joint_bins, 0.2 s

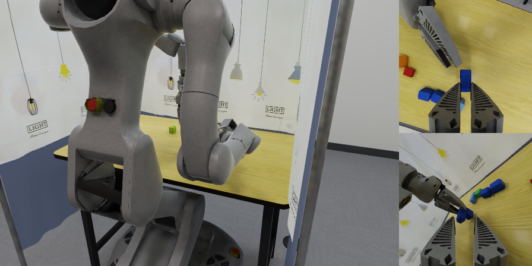R joints -99 -3 7 -117 38 -47 33, 423 -12 70, 63 73 -25, 30 -53 -79, 60. L joints -25 26 118 -90 -1 -8 -64, 478 52 71, -1 0 -100, -33 94 0, 31. Camera -604 -440 529, 86 35 -38, 37 -93 0

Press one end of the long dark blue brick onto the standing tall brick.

128 128 128 128 128 128 128 128 129 127 129 130 129 128 130 0
